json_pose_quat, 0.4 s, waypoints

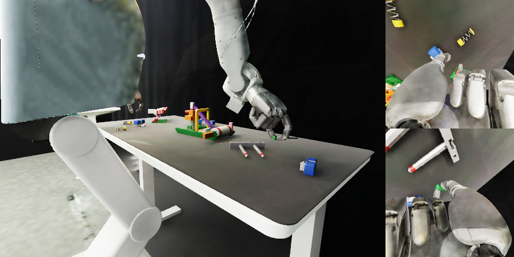R 449 -387 54, 24 -10 -97, 40 92 1, 11, tips -33 -86 197, -30 -101 197, -18 -75 101, 2 -78 93, 20 -85 82. L 335 398 80, -8 15 -99, 85 53 1, 34, tips -48 79 196, -47 123 198, -21 77 100, 0 79 94, 18 86 83. Camera -139 -683 200, 63 75 -19, 77 -64 0
{"right": {"position": [0.449, -0.387, 0.054], "rotation": [0.128, 0.204, 0.970, -0.023], "gripper": 0.011, "thumb": [-0.033, -0.086, 0.197], "index": [-0.030, -0.101, 0.197], "middle": [-0.018, -0.075, 0.101], "ring": [0.002, -0.078, 0.093], "little": [0.020, -0.085, 0.082]}, "left": {"position": [0.335, 0.398, 0.080], "rotation": [0.071, -0.482, -0.872, -0.046], "gripper": 0.034, "thumb": [-0.048, 0.079, 0.196], "index": [-0.047, 0.123, 0.198], "middle": [-0.021, 0.077, 0.100], "ring": [0.000, 0.079, 0.094], "little": [0.018, 0.086, 0.083]}}

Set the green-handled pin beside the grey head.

{"right": {"position": [0.453, -0.396, 0.044], "rotation": [0.142, 0.235, 0.961, -0.031], "gripper": 0.000, "ring": [0.002, -0.078, 0.094]}, "left": {"position": [0.327, 0.410, 0.072], "rotation": [0.078, -0.474, -0.876, -0.040], "gripper": 0.033, "index": [-0.048, 0.123, 0.198]}}
